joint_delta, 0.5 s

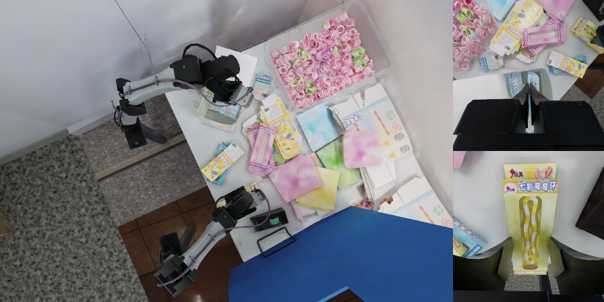R joints 24 101 61 -25 6 12, 342 -170 40, 43 7 -90, 18 -98 1, 61. L joints -9 115 137 -74 25 28, 443 188 308, 49 -51 -71, -71 -70 1, 2. Camera 339 -25 1284, 2 6 -100, 94 -33 0

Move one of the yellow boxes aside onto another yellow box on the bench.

R500514512492496500519 L522515537506498498498
